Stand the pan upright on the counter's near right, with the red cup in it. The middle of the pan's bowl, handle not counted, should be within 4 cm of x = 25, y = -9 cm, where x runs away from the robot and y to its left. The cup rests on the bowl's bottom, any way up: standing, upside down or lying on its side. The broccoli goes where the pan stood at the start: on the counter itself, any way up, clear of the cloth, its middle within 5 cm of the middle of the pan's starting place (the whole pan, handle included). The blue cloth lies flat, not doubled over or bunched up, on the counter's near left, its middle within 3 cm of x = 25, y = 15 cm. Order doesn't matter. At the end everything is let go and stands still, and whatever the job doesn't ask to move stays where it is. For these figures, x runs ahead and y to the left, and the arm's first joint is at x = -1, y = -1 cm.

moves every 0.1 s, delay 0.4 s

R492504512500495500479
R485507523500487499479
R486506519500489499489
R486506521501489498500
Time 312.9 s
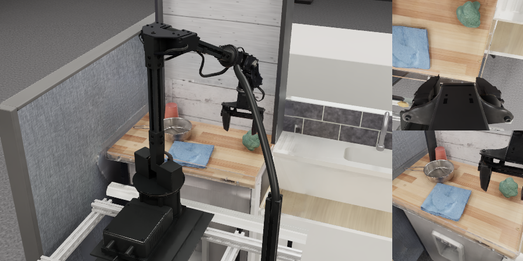C528 R523643518498600501403498523056

R483507527501487498500
R482508528500486499500
R482509528500486499500
R481509529501486498500
R481509528500486498500
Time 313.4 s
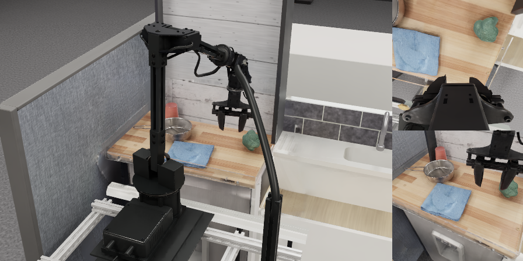C528 R517646526499600501401499510036

R481508529500485499500
R480509530501485499500
R481509528501486499500
R481509528501486498500
R482508527501486498500
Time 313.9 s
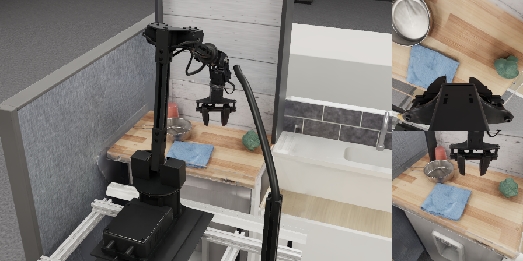C528 R508650540499600501401499490036

R483508524500486499500
R488506517500489499500
R491505513500491498500
R492504511500492498500
R492503510499492499500
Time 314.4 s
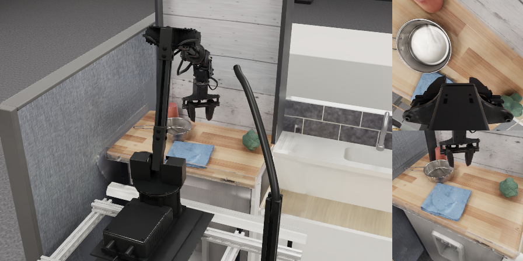C528 R499654553500600503404500473036

R494502508499493499500
R495503507500494499500
R496502506500494499500
R496502505500493499500
R495501506500493499500
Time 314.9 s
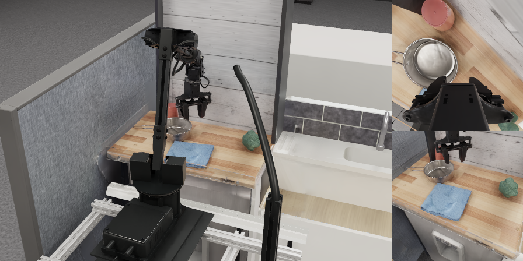C528 R494656560500600503407501464036

R496502505499495499500
R498501502500496499500
R499501500500496499500
R500500500500497499500
R500499500500497499500
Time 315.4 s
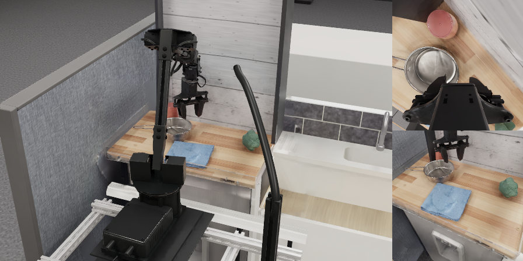C528 R492657563500600504409502459036

R499510498500495498500
R497520496500494497500
R497524496499496498500
R498523497498497499500
R500512499499497499465
R500505498499498499465
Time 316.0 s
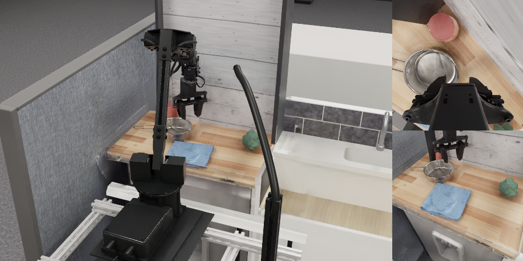C528 R492658564501600505410503457036

R500501499500498499480
R500502499500497500495
R500502499500498500495
R500502499500498499495
R500492499
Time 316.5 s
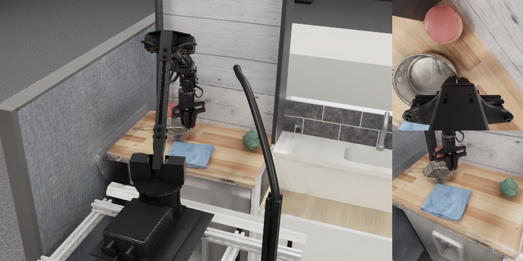C528 R491665563502600503411503456006

R500481499
R500473500
R500470501
R500478502
R500486504
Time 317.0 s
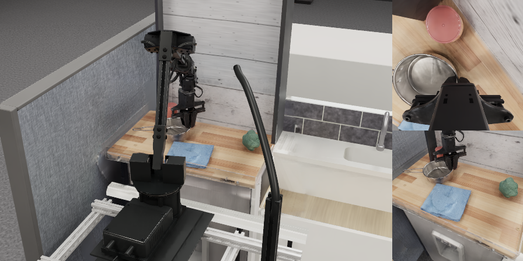C528 R491664563502600503411503455006

R500493502
R500493502
R500494502
R500496501
R500498501
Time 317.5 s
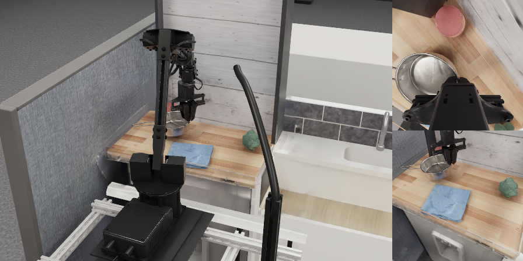C528 R491658561502600501411502454005

hold
hold
hold
R510500489
R521500479
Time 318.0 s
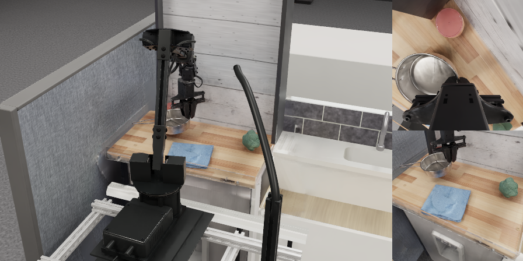C528 R491657562502600502411503454005

R520499480
R523500479500503501496
R525501476
R527501473
R528501473500503500496
R528501473500503500496
R528501473501503501496
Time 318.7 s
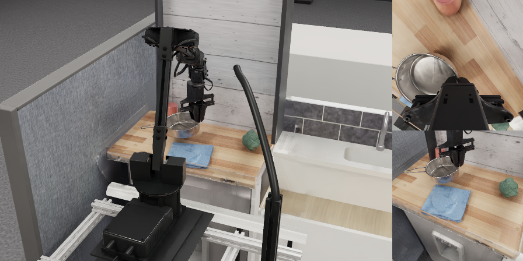C528 R498656554502600502413503451005

R528502472500503501496
R527503472500504501496
R526502473501504501496
R525505473500503500496
R523508476
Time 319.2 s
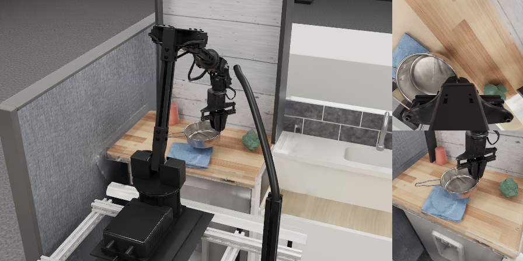C528 R512656541502600502413502452005

R518509480500503501496
R513512485500503501496
R509514489
R505514491
R503512493
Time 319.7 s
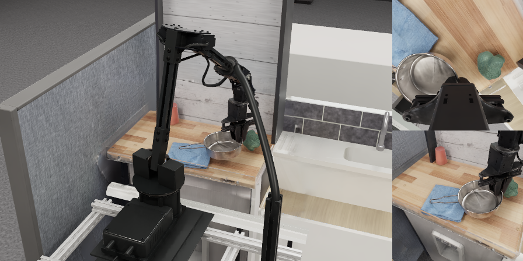C528 R524657529501600502412502453005

R501511495
R500512496
R499513496
R499513497
R499513497
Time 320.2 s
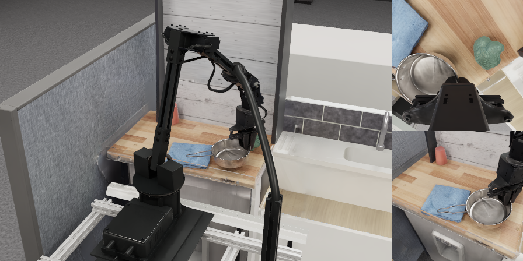C528 R528660526502600503411504454005

R500511497
R499508497500501501527
R499508497500501501527
R499507496499501502518
R499506496
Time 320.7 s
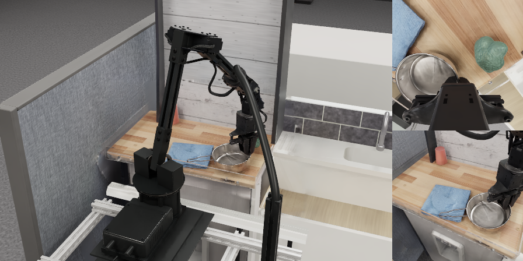C528 R528663526503600504411504454005

R499506496
R499504498
R499502499
hold
hold
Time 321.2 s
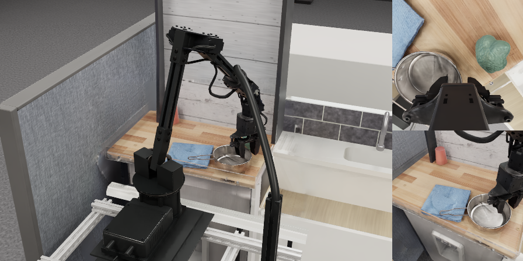C528 R528665525502600503411504454031

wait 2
R500485501
R500468501
R495465507
R492466515502500498500
R483476522506500501513
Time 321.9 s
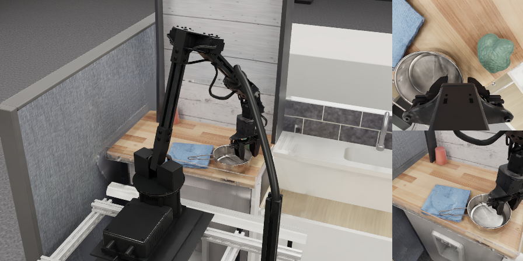C528 R528665524501600502411502454031

R476484528510500503513
R476487527511501503507
R476491527510501503500
R475493528510501503500
R473495529509500503500
